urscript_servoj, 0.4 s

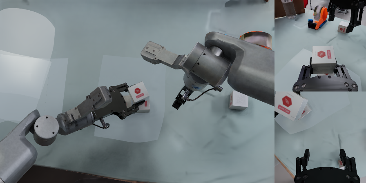R joints 76 38 -101 -95 89 67 -11, 390 -141 138, 4 7 -100, 81 -59 -1, 68. L joints -17 35 58 -78 -30 -12 -26, 394 -11 103, 37 -88 -28, -92 -39 0, 39. Camera 134 -2 1213, 24 -1 -97, -5 -100 0
servoj([1.3254, 0.6577, -1.7707, -1.6530, 1.5475, 1.1709, -0.1905]) # right
rq_move(4) # right
servoj([-0.2983, 0.6148, 1.0177, -1.3641, -0.5239, -0.2104, -0.4457]) # left
rq_move(111) # left

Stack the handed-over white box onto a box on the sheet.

servoj([1.5047, 0.6502, -2.0749, -1.5975, 1.1409, 1.0565, 0.3005]) # right
rq_move(2) # right
servoj([-0.4187, 0.6127, 1.0360, -1.1368, -0.5710, -0.3538, -0.7887]) # left
rq_move(132) # left
